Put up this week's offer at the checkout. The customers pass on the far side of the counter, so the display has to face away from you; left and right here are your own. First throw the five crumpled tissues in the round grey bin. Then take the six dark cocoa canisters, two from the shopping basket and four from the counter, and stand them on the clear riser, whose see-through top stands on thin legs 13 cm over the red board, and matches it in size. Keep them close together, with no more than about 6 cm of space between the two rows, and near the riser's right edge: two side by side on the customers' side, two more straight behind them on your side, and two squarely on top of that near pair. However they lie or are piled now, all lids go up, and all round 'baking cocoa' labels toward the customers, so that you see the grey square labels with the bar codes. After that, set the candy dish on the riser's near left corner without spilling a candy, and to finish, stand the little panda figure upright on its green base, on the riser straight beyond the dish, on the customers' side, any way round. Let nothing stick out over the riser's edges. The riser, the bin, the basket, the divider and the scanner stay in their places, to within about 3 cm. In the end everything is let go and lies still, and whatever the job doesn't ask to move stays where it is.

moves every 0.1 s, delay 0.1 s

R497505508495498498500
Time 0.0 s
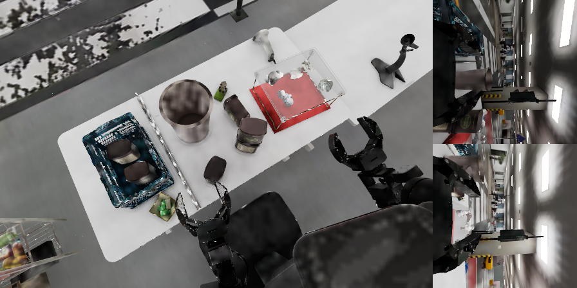C573 R593662319452479585587500549097e646631206 L482667274467495594594505534097e519645134

R494510516490497495500
R492511521487496493500e535474525
R491512523485495492500e537471531
R487513522484494491500
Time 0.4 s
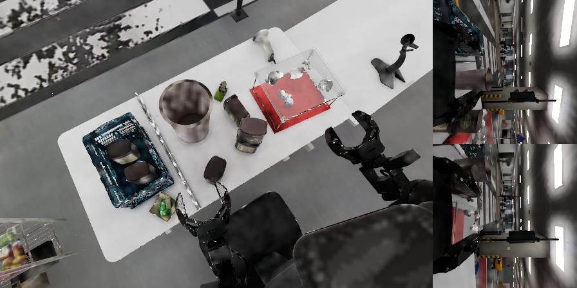C573 R591667327448497585585502552097e653626211 L482667274467495594594505534097e519645134

R488511521484495491500
R487511521485495490500
R486511522486496490500
R484513523486496490479
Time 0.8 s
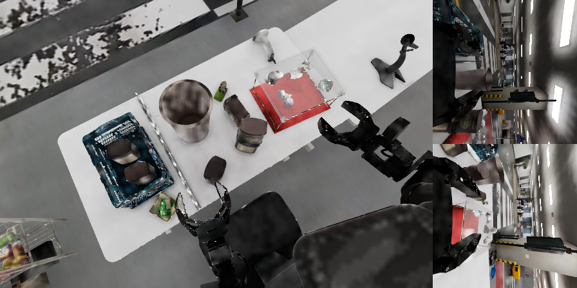C573 R586675337445528579583504556097e665616227 L482667274467495594594505534097e519645134

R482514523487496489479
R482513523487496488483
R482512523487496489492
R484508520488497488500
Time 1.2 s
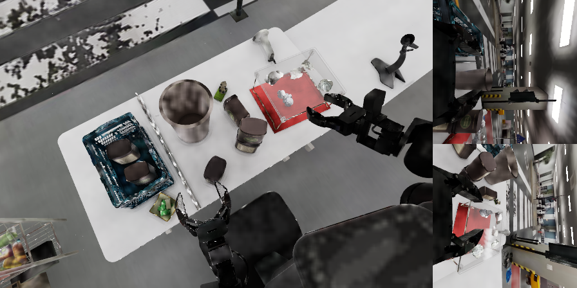C573 R581683345448551569581504558077e669613245 L482667274467495594594505534097e519645134

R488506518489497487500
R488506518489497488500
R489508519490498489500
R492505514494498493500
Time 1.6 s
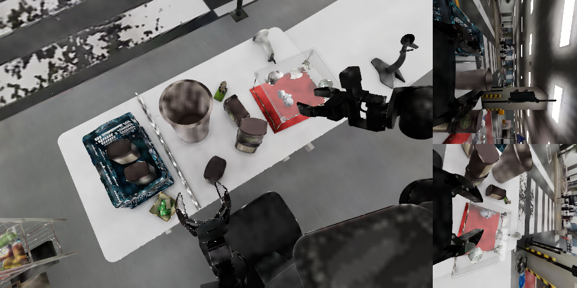C573 R576688350456571555580502560076e667610268 L482667274467495594594505534097e519645134

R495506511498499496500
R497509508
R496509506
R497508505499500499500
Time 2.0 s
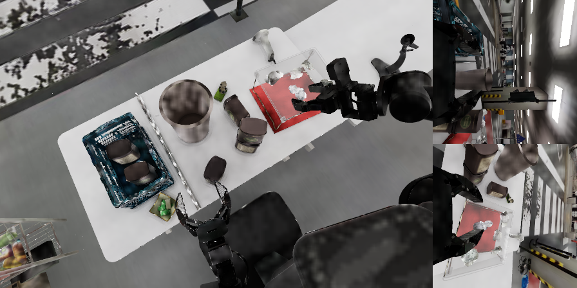C573 R573691355459575552579500561076e664607280 L482667274467495594594505534097e519645134

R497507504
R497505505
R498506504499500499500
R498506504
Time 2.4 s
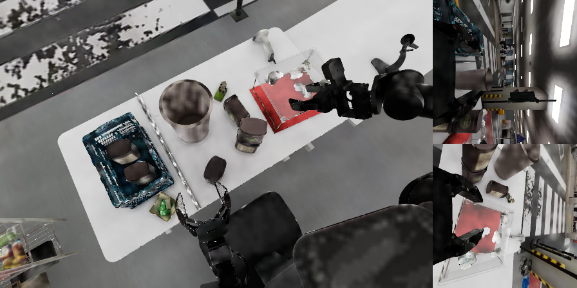C573 R572693356460576551579500562076e662605284 L482667274467495594594505534097e519645134

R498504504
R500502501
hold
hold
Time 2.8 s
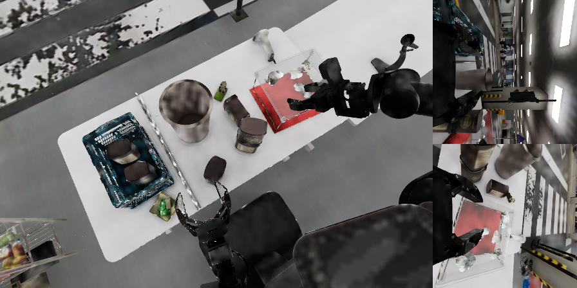C573 R572694357460576551579500562076e661605285 L482667274467495594594505534097e519645134

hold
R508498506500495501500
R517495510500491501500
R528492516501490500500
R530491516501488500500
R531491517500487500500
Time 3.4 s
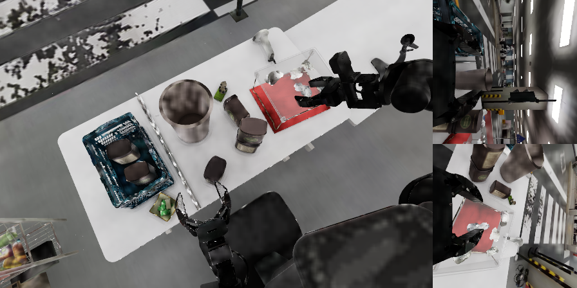C573 R578692360452576544568500573076e664606281 L482667274467495594594505534097e519645134

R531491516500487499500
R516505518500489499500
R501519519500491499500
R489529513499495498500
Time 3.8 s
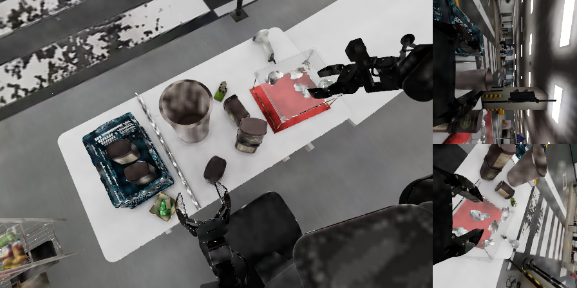C573 R586691367445575535554500584076e663605282 L482667274467495594594505534097e519645134

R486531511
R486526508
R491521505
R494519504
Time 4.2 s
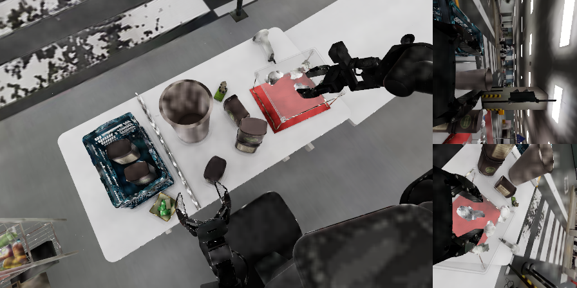C573 R579702373445576534552500586076e655600295 L482667274467495594594505534097e519645134

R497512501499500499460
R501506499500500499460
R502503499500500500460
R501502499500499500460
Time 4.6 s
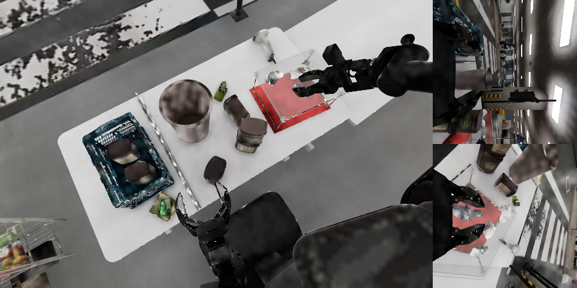C573 R578704373445576534552500586044e652599299 L482667274467495594594505534097e519645134

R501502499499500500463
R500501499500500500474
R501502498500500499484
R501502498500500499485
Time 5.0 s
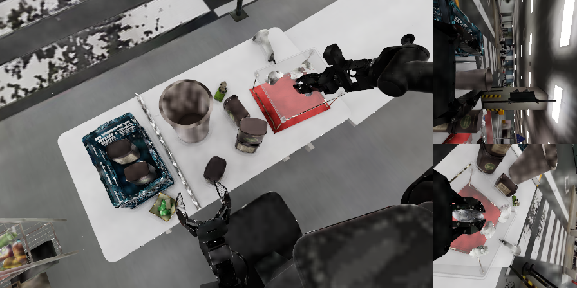C573 R578704373445576534552500585016e652599299 L482667274467495594594505534097e519645134

R501502498499499500485
R501495498
R501489499
R498478501
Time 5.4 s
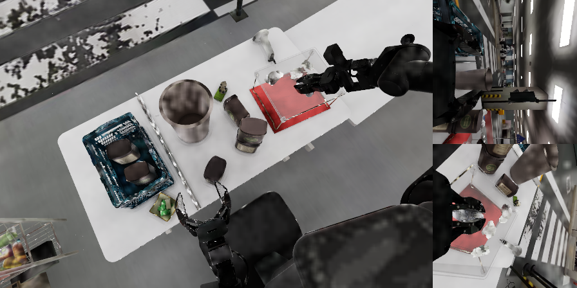C573 R579703373445577533551500586016e653599298 L482667274467495594594505534097e519645134

R496472501
R496481502
R496492501
hold
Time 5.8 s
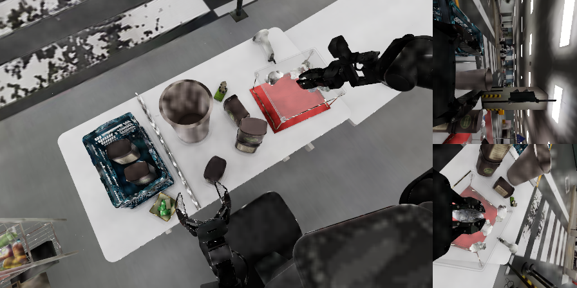C573 R578696373445577533552500586016e656600295 L482667274467495594594505534097e519645134

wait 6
R486496498499502499490
R472491496498504498490
R472489496
R474491496499502499490
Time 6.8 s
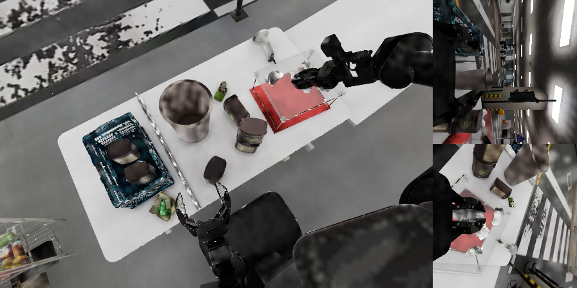C573 R572694372447578533554501584016e654598298 L482667274467495594594505534097e519645134

R471492495498505498490
R463488494499503498490
R477492496
R478493496499502499490
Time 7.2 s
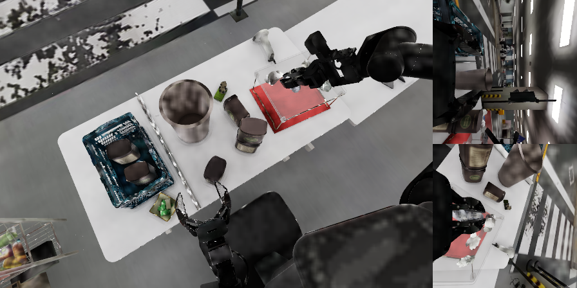C573 R560690370450580535559501581016e648594304 L482667274467495594594505534097e519645134

R472492495498505498490
R464489492498504498490
R478494494
R479494495499502499490
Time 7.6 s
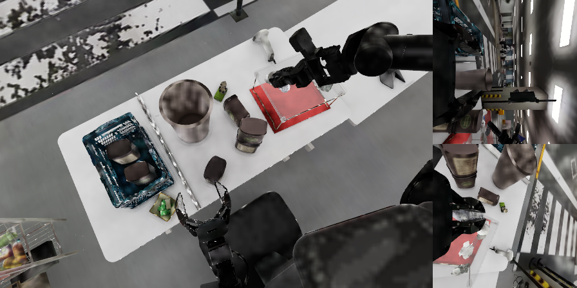C573 R549686369454581536563502577015e641590310 L482667274467495594594505534097e519645134

R473493494498505498490
R465489493499505498490
R478493495
R478494494499502499490
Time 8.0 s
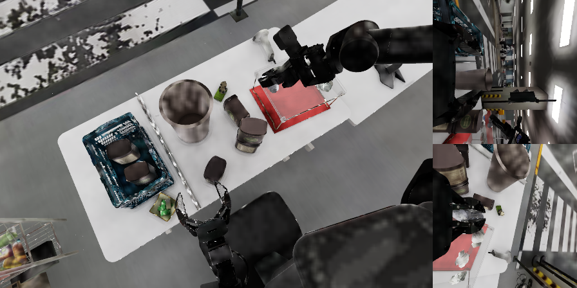C573 R538682366458583537568502573015e631586315 L482667274467495594594505534097e519645134

R473493493498505498490
R465489493499505498490
R478494496499503499490
R479494495499503499490
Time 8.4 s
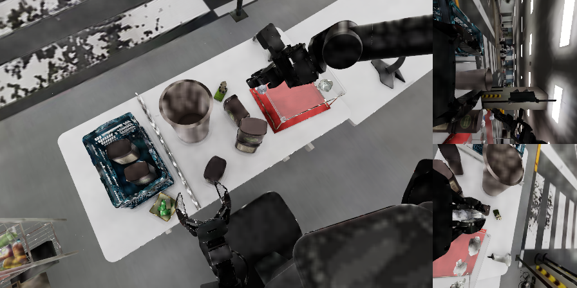C573 R527679363462585537572502569015e621583319 L482667274467495594594505534097e519645134

R474493494499506498490
R465490491499505499490
R478494495499503499490
R478495495499504499490
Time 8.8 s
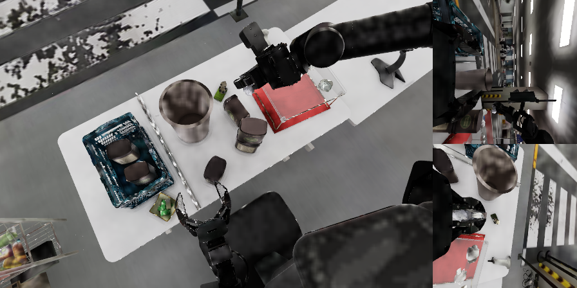C573 R517676360466586538576502565015e612581321 L482667274467495594594505534097e519645134

R472494494499506498490
R465492490499505499490
R477495495499504499490
R478498494499505499490
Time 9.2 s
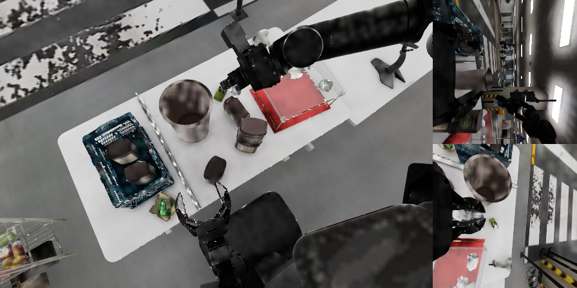C573 R505672357470587539581502559015e599579323 L482667274467495594594505534097e519645134

R472498492498507498490
R465497488498506498490
R476497494499504499490
R477501493498505499490
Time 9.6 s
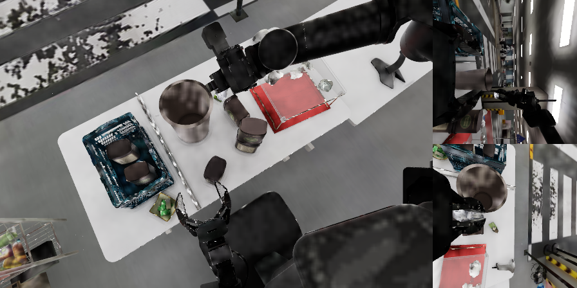C573 R495671354475589539585501553015e588580323 L482667274467495594594505534097e519645134

R473504491496509498490
R465504487495509497490
R478503494498505498490
R480509494498505499490
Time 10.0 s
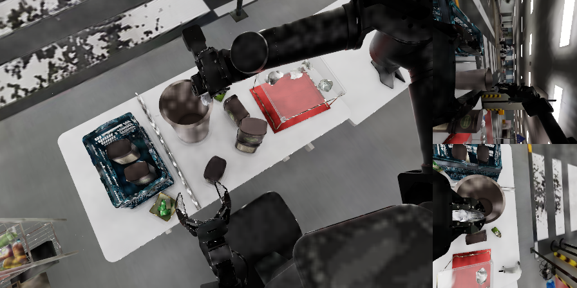C573 R483672349481591537590501544015e574583320 L482667274467495594594505534097e519645134

R480515493496508498490e474525494
R477516489495507498490e472530493
R482513492496506499490
R490514496498504499540
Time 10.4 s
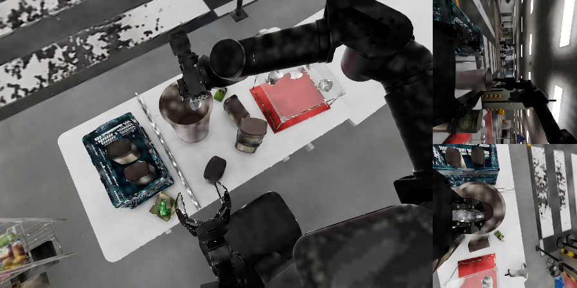C573 R476677347487593534594500535015e566590318 L482667274467495594594505534097e519645134

R496515499499502499540
R500515500499501499540e499521500
R500513499499501499537e501522501
R499512497498502500524
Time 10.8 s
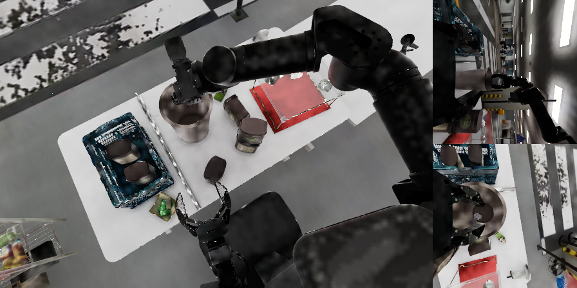C573 R474681347489593534594499534057e563594317 L482667274467495594594505534097e519645134

R499509499499501500514
R499509499500500500505
R500509499
R500508499e500512499
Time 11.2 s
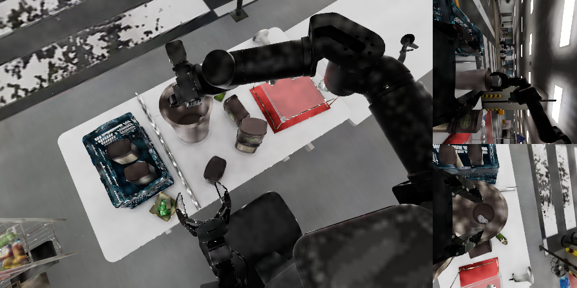C573 R474684346488594533594500533076e562598317 L482667274467495594594505534097e519645134

R500505499e500510499
R501504498
R501502500
R501502500
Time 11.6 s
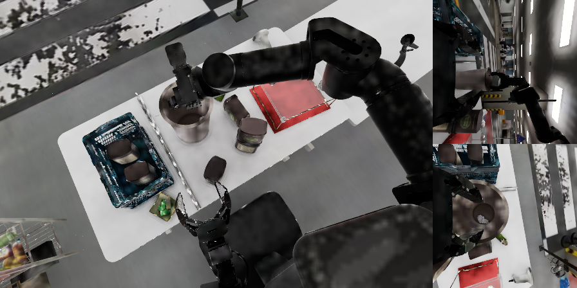C573 R474685346488594533594500533076e562600316 L482667274467495594594505534097e519645134

R501502500
R501502500
R501502500
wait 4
R500491499
R500482500
R512474508499505502500
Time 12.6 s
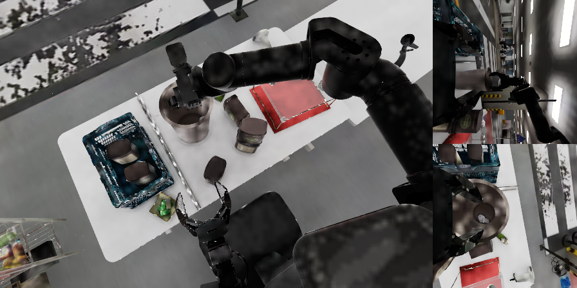C573 R474684346489594532594499533076e564600317 L482667274467495594594505534097e519645134

R526472515498510504500
R532484519498512505500
R530497515499510504500
R531504513498510503500
